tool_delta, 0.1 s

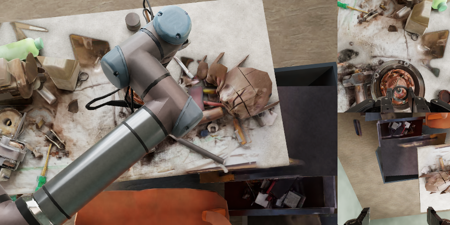R 496 843 74, 3 88 48, -100 0 6, 88. L -62 1073 324, -23 97 -4, -12 1 99, 28. Camera 1276, 0 98 20, 100 0 0

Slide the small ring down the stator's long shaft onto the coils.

R500500500 L498500508500500500472
